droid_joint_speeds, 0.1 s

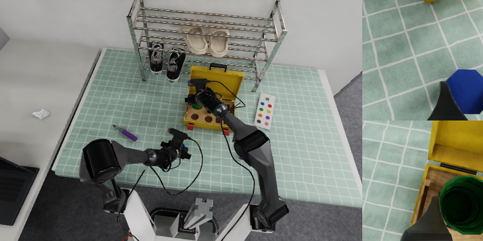R joints 37 131 -112 -19 46 34, 487 4 91, 54 11 -84, 22 -98 1, 56. L joints -57 94 -35 76 20 -108, 247 65 33, 55 -18 -81, -34 -94 -1, 42. Camera -117 40 910, 50 3 -87, 11 -99 3

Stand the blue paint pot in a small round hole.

[0.00, -0.07, 0.20, -0.10, -0.20, 0.12, 0.85, 0.00, 0.00, 0.00, 0.00, 0.00, 0.00, 1.00]
